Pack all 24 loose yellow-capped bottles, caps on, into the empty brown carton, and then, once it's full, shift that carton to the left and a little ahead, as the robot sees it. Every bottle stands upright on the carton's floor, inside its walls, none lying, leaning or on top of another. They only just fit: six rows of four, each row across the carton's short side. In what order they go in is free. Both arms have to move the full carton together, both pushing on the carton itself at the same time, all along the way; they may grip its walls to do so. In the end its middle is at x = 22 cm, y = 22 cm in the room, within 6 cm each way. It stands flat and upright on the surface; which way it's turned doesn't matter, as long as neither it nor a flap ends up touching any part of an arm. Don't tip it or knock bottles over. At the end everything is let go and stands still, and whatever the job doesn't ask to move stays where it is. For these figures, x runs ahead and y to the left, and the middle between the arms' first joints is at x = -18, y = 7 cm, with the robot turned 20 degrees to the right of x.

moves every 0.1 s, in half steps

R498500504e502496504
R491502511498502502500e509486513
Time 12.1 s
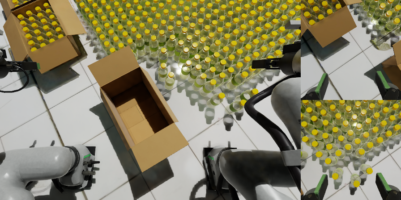C574 R599634326501589545600499500090e584587178 L379632329500588548600500499091e394589179

R480506525496506502500e520472529
R465508544494510504500e531452550
R450510565492514503500e541434575
R435514582490516503500e548418601
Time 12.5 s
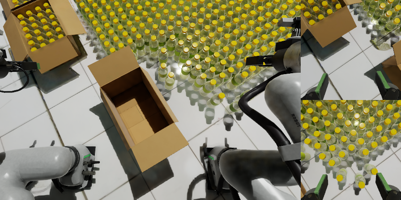C574 R594636330501590543600502495090e587583183 L379632329500588548600500499091e394589179

R418522597488518501500e546408627
R399532608486520501500e539404651
R381542615486522501500e525406670
R360556615486522499500e508414687
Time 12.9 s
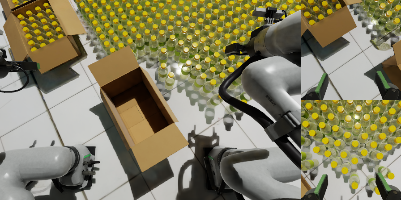C574 R579641342502593537599503486090e593571200 L379632329500588548600500499091e394589179

R345568612488522499500e490426696
R329580603490520497500e471440699
R318592593492518497500e452456695
R311600578494518496500e434472686
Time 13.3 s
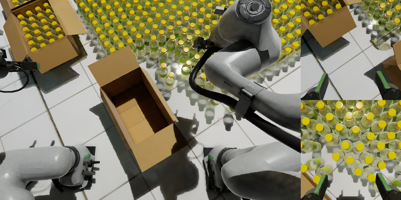C574 R554654353506595531597502477090e591563225 L379632329500588548600500499091e394589179

R310606562496516496500e421488673
R315606544498516498500e412502655
R328604531500514498500e409512635
R348596520500512498500e415518613
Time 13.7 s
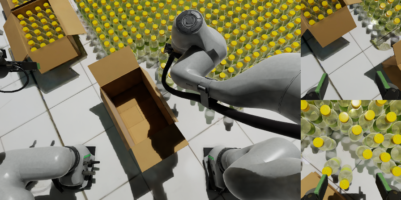C574 R527670357509595529596500471090e580562246 L379632329500588548600500499091e394589179

R371582512502510498500e424522589
R399564510502508500500e438520568
R431542510504506500500e457516545
R461520514e474510526
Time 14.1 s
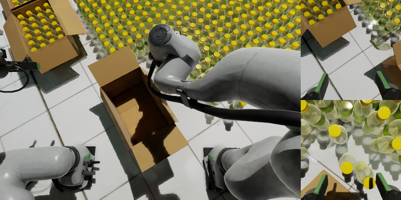C574 R512681356510596528595499469090e571565256 L379632329500588548600500499091e394589179

R485504515
R495494516
R499492514
R497492512
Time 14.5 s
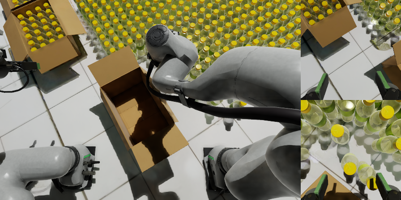C574 R511681357510595528595499468090e570565257 L379632329500588548600500499091e394589179

R497494510
R497496508
R498498504
hold
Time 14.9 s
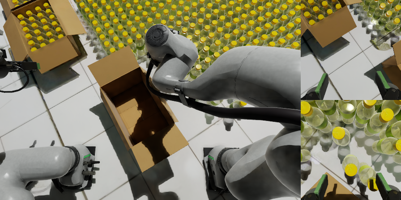C574 R510681358510595529595500467090e570565257 L379632329500588548600500499091e394589179

hold
hold
hold
R500500500498500500469
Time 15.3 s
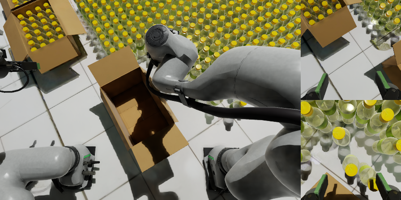C574 R510681358510595530595500467089e570565257 L379632329500588548600500499091e394589179

R500500500500500500469
R500500500500500500471
R500500500498500500481
R500500500498500500490
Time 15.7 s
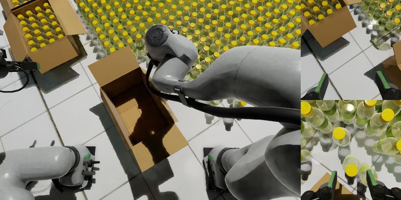C574 R510681358510595530595500467060e570565257 L379632329500588548600500499091e394589179

hold
hold
hold
hold
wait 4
